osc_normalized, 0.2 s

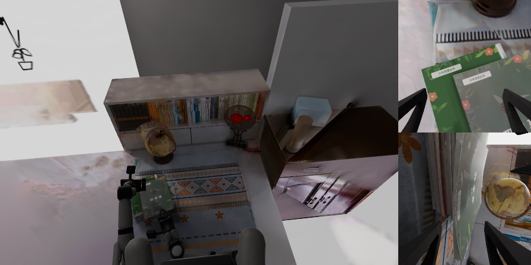R 386 175 76, 89 35 -30, 28 12 95, 51. L 553 322 143, 65 -8 -75, -8 -100 4, 90. Camera -113 -13 1204, 70 -4 -71, -8 -100 -3

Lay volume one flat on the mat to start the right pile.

[0.032, 0.071, -0.002, 0.004, -0.005, -0.079, -0.11, 0.000, 0.000, 0.000, 0.000, 0.000, 0.000, -0.99]
